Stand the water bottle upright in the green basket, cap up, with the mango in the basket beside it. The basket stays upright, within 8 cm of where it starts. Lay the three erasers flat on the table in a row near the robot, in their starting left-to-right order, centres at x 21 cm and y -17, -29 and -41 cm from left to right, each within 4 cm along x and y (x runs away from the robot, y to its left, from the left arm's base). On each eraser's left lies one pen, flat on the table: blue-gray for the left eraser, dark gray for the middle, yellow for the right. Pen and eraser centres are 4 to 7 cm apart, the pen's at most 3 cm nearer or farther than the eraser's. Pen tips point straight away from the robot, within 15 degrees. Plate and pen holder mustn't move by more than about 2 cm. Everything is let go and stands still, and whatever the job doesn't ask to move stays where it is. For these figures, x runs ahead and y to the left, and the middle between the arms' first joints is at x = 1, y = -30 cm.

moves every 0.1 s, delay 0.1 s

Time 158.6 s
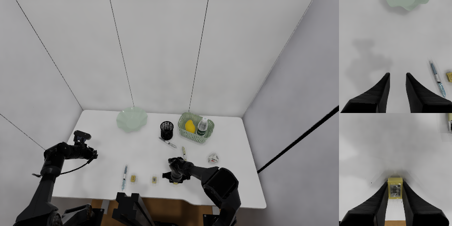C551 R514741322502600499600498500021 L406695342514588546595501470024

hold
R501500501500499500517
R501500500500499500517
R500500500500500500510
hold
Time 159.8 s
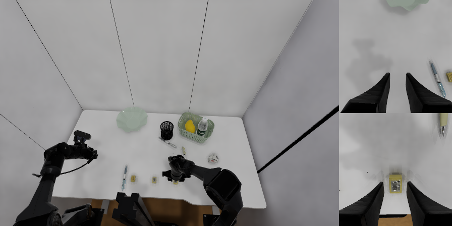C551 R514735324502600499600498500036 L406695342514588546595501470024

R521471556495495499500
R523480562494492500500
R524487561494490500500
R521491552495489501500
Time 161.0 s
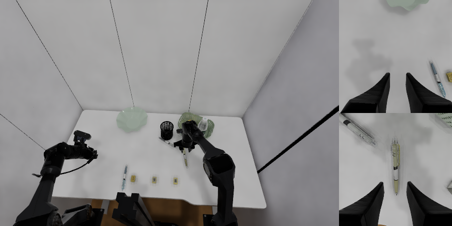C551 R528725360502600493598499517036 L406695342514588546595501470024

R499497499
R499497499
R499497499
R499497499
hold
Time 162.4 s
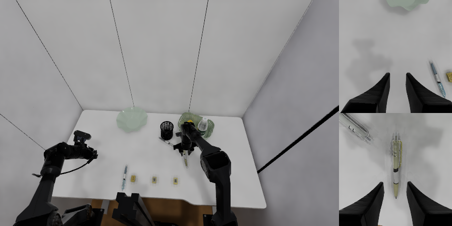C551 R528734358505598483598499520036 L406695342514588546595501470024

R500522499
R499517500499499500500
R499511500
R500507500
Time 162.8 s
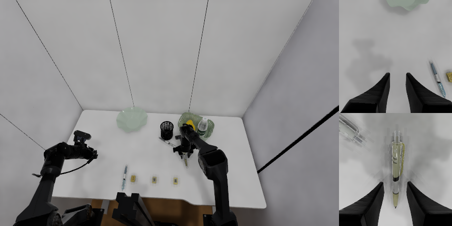C551 R528740357506598480598499522036 L406695342514588546595501470024

R500503500
R500502501
R500503501
R500503501
R500502501
R500502501
R500503501
R500503501
R500503501
R500502501
R500502501
R500502500
R500502500
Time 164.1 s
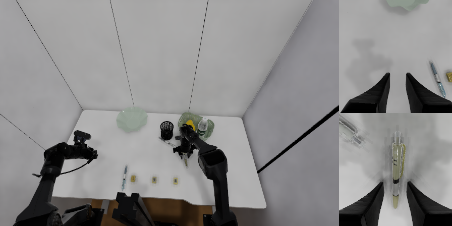C551 R528741357506598479598499522036 L406695342514588546595501470024

R500502500
R500502500
R500502500
R500502499
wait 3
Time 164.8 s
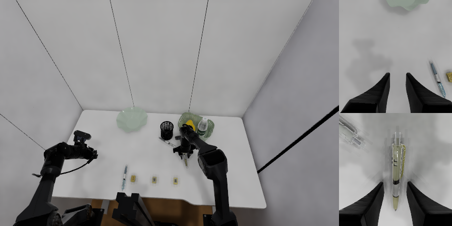C551 R528741358506598480598499522036 L406695342514588546595501470024

hold
R500500500500500499495
R500500500500500499495
R500500500500501500490
R500500500500501500490
R500500500500500500490
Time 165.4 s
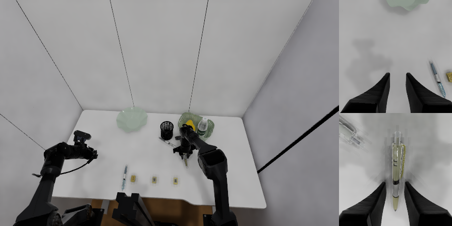C551 R528742357506598480598499522027 L406695342514588546595501470024

R500500500500500500490
R500499500500500500490
R500500500500500500491
R500500500500500500493
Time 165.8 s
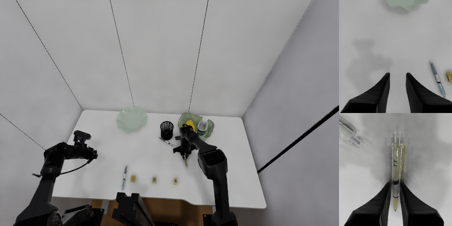C551 R528742357506598480598499522012 L406695342514588546595501470024

R500500500500500500495
R500500500500500499495
R500500500500500499495
R500499500500500500495
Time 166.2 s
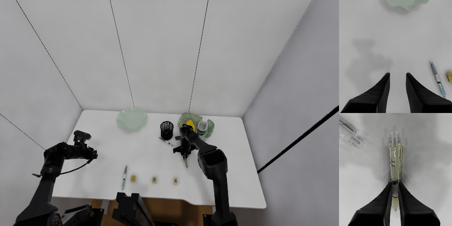C551 R528742357506598480598499522009 L406695342514588546595501470024

R499489499501501500505
R498479499502501501500
R494468493504501502500
R491459487504501502500
R490464485503500502500
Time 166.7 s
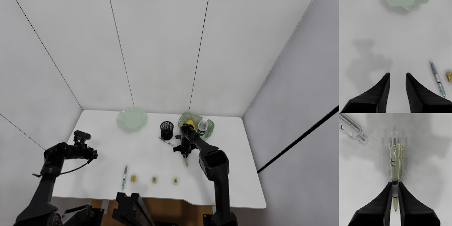C551 R528736357505598483598499521009 L406695342514588546595501470024

R489472484502500501500
R493483489
R496490493
R499494496
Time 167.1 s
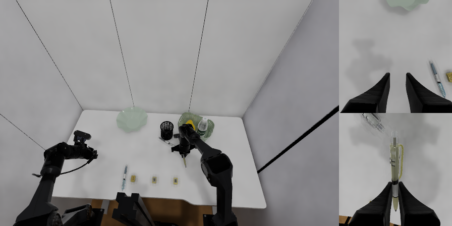C551 R525729354504599486598500522009 L406695342514588546595501470024

R499494497
R499494497
R499494497
R499494497
R499494497
R499494497
R499494497
R499495498
R500496498
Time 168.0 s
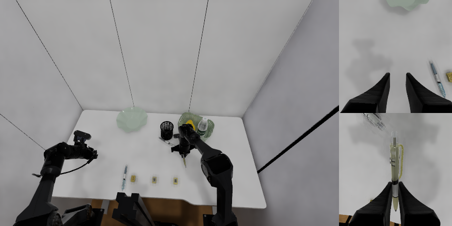C551 R525728353504599485598500521009 L406695342514588546595501470024

R500498499
hold
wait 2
R497500497501492501500
R495500494502484501500
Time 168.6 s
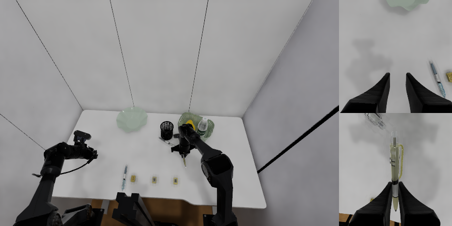C551 R525728353504599485598499521009 L406695342514588546595501470024

R491500489503468501500
R487501487505456502500
R485502486506447502500
R485502486507443501500
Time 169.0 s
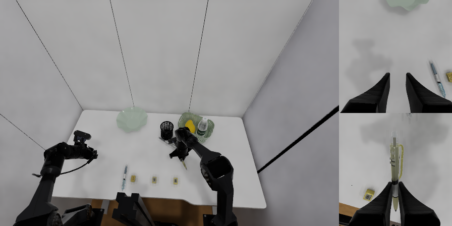C551 R521728347506599487585502553009 L406695342514588546595501470024

R485502486506442501500
R485501486506441500500
R485501486506441500500
R485502486506441499500
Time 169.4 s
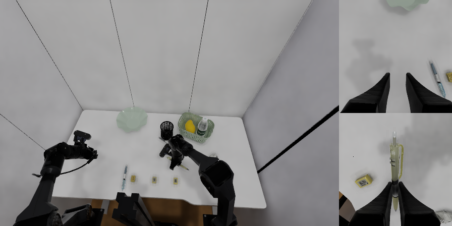C551 R515728340510599496536500593009 L406695342514588546595501470024

R484502487506441499500
R483501487506441499500
R483501487506441498500
R483501486506441497500
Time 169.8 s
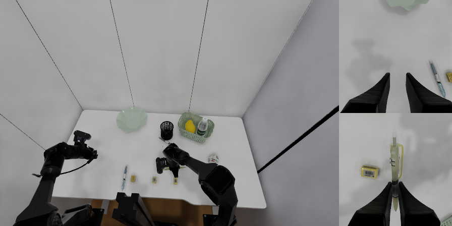C551 R510729334509599505471497596009 L406695342514588546595501470024

R483502486506441497500
R483503486506441496500
R483505488506445496500
R484507489506448496500
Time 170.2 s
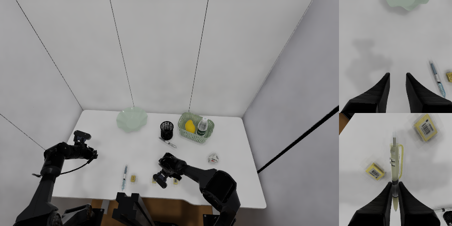C551 R506729328507599513424497565009 L406695342514588546595501470024

R485511491505455497500
R486514492505459497500
R489520497504470498500
R492526500503479499500
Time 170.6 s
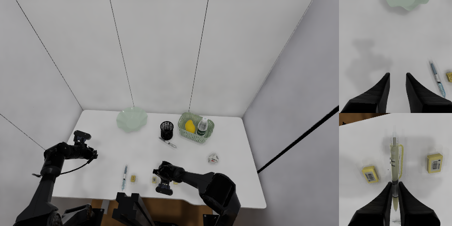C551 R501733323502598519401499514009 L406695342514588546595501470024

R495526502502489499500
R497523502501494499500
R497515502501496500500
R498509502
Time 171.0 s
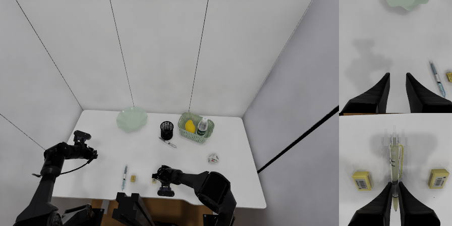C551 R500739323500598521400500502009 L406695342514588546595501470024

R498506502
R499505502
R499505502
R499505502
R499505502
R499505502
R499505502
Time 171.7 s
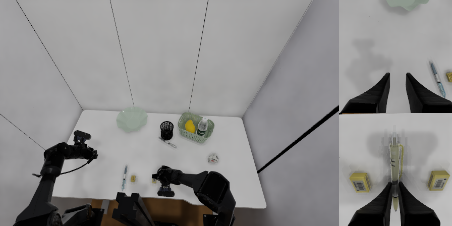C551 R500740323499598521400499501009 L406695342514588546595501470024

R499504501
R500503501
hold
hold
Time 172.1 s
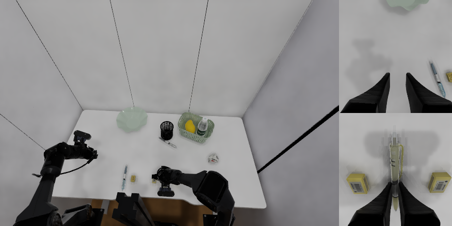C551 R500741323499598521400499500009 L406695342514588546595501470024

hold
hold
R500500500500500500516
R500500500500500500516
R500500500500500500510
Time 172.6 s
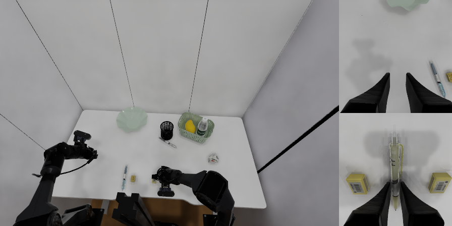C551 R500741323499598521400499499019 L406695342514588546595501470024

hold
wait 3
R500488500500501500500
R500476499
R501466508498513505500
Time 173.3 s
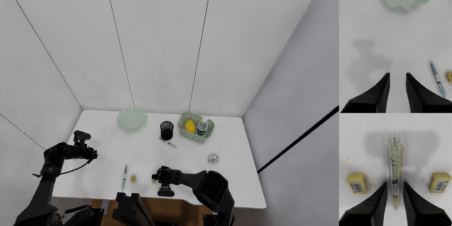C551 R500741323499598521400499499024 L406695342514588546595501470024

R502461517496525509500
R504468528493539514500
R507475536491548518500
R508482541490552520500
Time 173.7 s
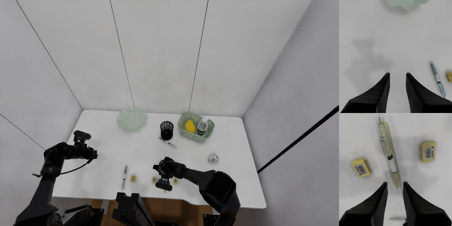C551 R500731330495598519404490527024 L406695342514588546595501470024

R507486543490554521500
R506490544490554522500
R506493545489554522500
R506493548489554523500
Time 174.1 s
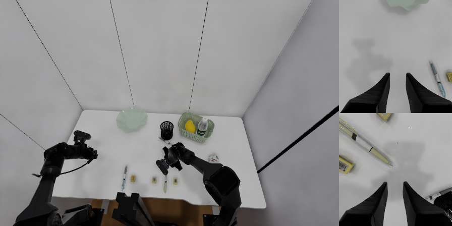C551 R504727344484597516441478578024 L406695342514588546595501470024

R504492551490554524500
R504491552490552525500
R504491552490551525500
R504491548491545523500
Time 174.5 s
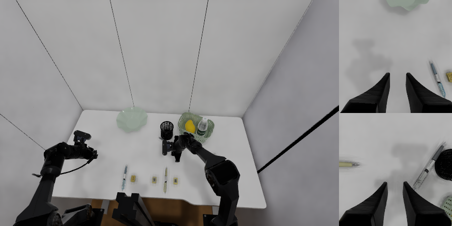C551 R508727360471594519501481598024 L406695342514588546595501470024

R503491543492539521500
R501491533494529517500
R500492525496521513500
R499493516498512508500
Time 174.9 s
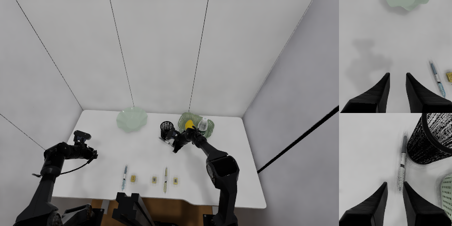C551 R510726373462589525543493590024 L406695342514588546595501470024

R499493510500507505500
R498494507501504503500
R498494506501502502500
R498494505501502502500
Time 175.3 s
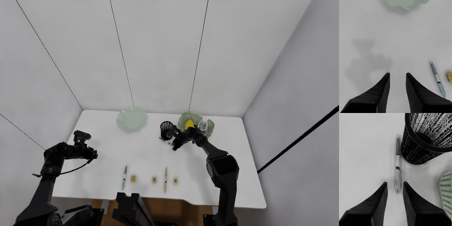C551 R510726375461588526550496587024 L406695342514588546595501470024

R498494505
R499494504
R499494504
R499494504
R499494504
R499494504
R499495504
R499495503
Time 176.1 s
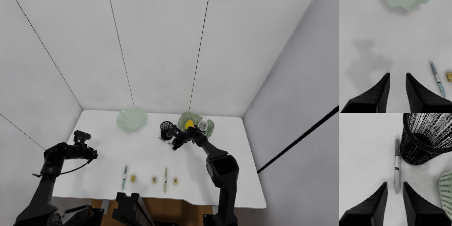C551 R510725375460588527550496586024 L406695342514588546595501470024

R499497502
R499497501
R499498501
R499498501
R499497501
R499497501
R499498501
R499498501
R499497501
R499498501
R499498501
R498507503501501501511
R496516504500502501511
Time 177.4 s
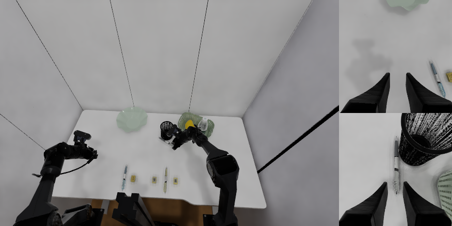C551 R510725376460587527551497586027 L406695342514588546595501470024

R494526505500502501505
R494534504
R494533503
R494530502500500499500
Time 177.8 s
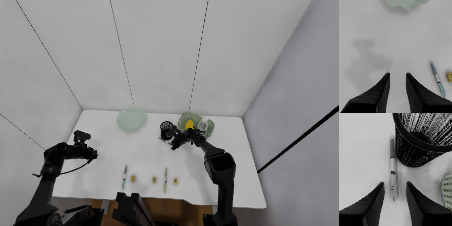C551 R509733378460587529554497584034 L406695342514588546595501470024

R494522500
R494516499
R496510498
R497506497
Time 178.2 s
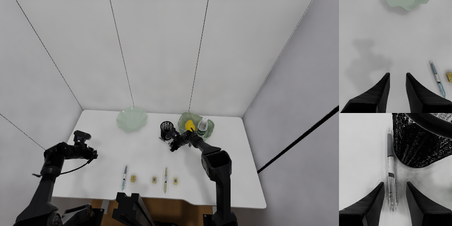C551 R508739379460587529555497583034 L406695342514588546595501470024

R497504497
R498503497
R498503497
R498503496
R498503496
R498503497
R498503497
R498503497
R498503496
R498503496
R498503497
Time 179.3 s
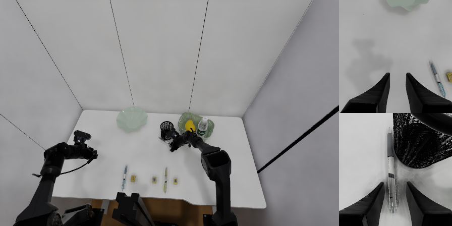C551 R508740379460587530555497583034 L406695342514588546595501470024

R499503497
R499502497
R499502498
R499502497
R499502497
R499502498
R499502498
R499502498
R499502498
R499502497
R499503498
R499504498
R499503499
R500502499
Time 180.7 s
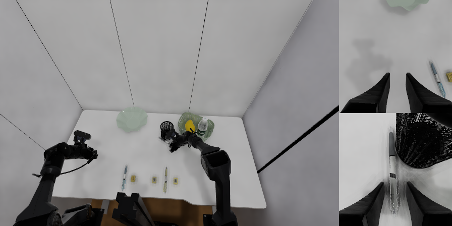C551 R507740379460587529554497584034 L406695342514588546595501470024

hold
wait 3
R500501499500500500495
R500500499500500500495
R499500499500500500490
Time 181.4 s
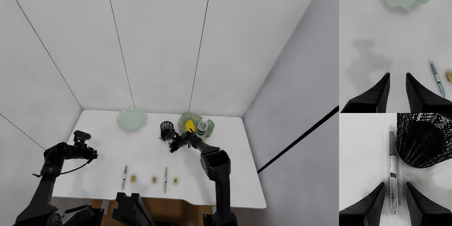C551 R507741379460587529554497584032 L406695342514588546595501470024

R499500500500500500490
R499500500500500500490
R500500500500500500490
R500500500500500500490
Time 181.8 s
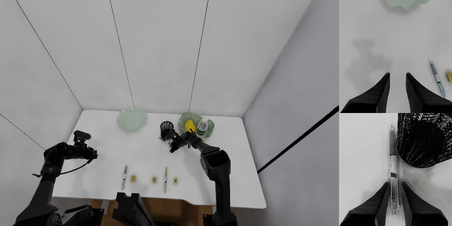C551 R507741379460587529554497584020 L406695342514588546595501470024

R500499500500500500492
R500500500500500500493
R500500500500500500495
R500500500500500500495
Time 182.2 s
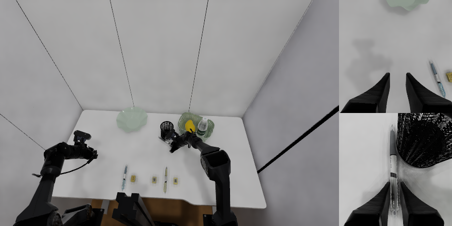C551 R507741379460587529554497584014 L406695342514588546595501470024

R499489500500500500505
R499478499
R495467493
R491457488
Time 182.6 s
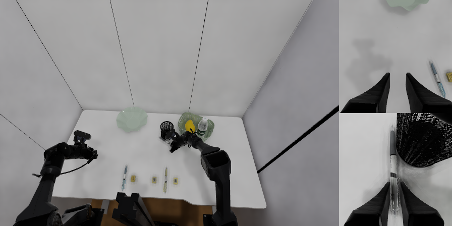C551 R507739378461587529555497583015 L406695342514588546595501470024

R490462487
R491471486
R496483490
R499491494
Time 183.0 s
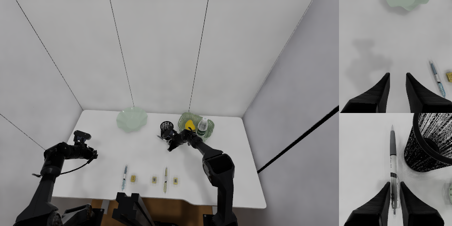C551 R504729375460587529554496584015 L406695342514588546595501470024

R501494497
R501495498
R501495498
R501495498
R501495498
R501494498
R501495498
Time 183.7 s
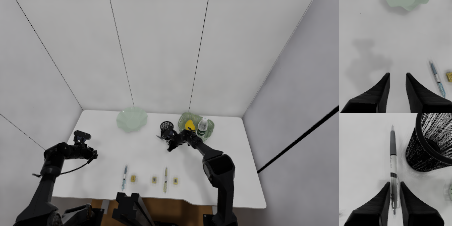C551 R504728374460587529554497584015 L406695342514588546595501470024

R501495498
R501496499
R501496499
R500496499
R500496499
R500496499
R500496499
R500496499
R500497499
R500498500
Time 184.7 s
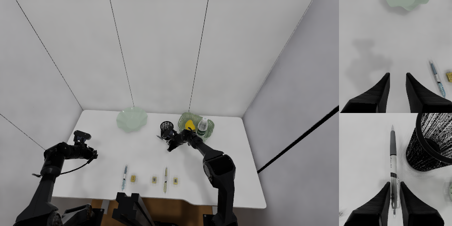C551 R504728374461587529554497584015 L406695342514588546595501470024

hold
hold
R494499488495505500500
R487500476490510499500
R476502455483520496500
